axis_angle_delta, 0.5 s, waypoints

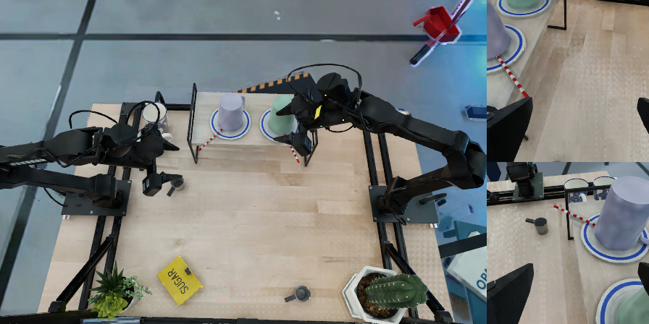R 146 -74 287, 7 84 -54, 99 -11 -3, 79. L 40 204 262, 15 -78 -61, -98 -20 1, 78. Camera -289 16 1026, 40 1 -92, 2 -100 0

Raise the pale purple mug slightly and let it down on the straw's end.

right position: -10.1 -11.0 -1.2; rotation: -0.59 -0.43 0.69 2.8; gripper: 8.0
left position: -1.6 0.9 0.9; rotation: -0.43 -0.24 -0.87 6.7; gripper: 7.9
